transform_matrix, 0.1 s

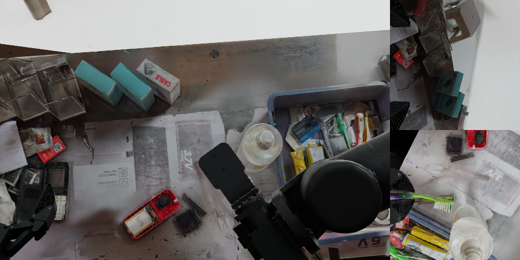R 172 -69 132, 9 -11 -99, 51 -85 14, 9. L 272 327 151, 79 -23 -56, -27 -96 3, 105. Camera 170 44 916, 20 -2 -98, -8 -100 0
right matrix: 0.853 0.515 0.088 0.172 0.522 -0.846 -0.110 -0.069 0.018 0.139 -0.990 0.132; gripper: 0.009
left matrix: 0.549 -0.266 0.792 0.272 -0.130 -0.964 -0.234 0.327 0.826 0.025 -0.563 0.151; gripper: 0.105

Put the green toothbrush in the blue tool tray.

right matrix: 0.906 0.420 0.050 0.156 0.423 -0.902 -0.081 -0.096 0.011 0.095 -0.995 0.138; gripper: 0.000
